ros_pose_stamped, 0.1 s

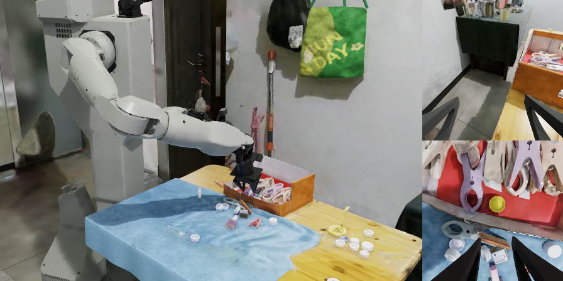R 617 -100 86, 5 31 -95, 99 -17 -1, 41. L 450 248 155, 95 2 -32, 1 -100 -1, 90. Camera 1060 -1711 889, -32 88 -34, 94 35 0
right_pose: {position: {x: 0.6174, y: -0.0996, z: 0.0857}, orientation: {x: -0.756, y: -0.635, z: -0.121, w: 0.106}}
right_gripper: {position: 0.0409}
left_pose: {position: {x: 0.4496, y: 0.2477, z: 0.1548}, orientation: {x: -0.814, y: -0.002, z: -0.581, w: 0.008}}
left_gripper: {position: 0.0896}

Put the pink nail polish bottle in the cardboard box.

right_pose: {position: {x: 0.6175, y: -0.1367, z: 0.0917}, orientation: {x: -0.743, y: -0.649, z: -0.127, w: 0.103}}
right_gripper: {position: 0.0459}
left_pose: {position: {x: 0.4497, y: 0.2457, z: 0.1558}, orientation: {x: -0.814, y: -0.002, z: -0.581, w: 0.008}}
left_gripper: {position: 0.0894}
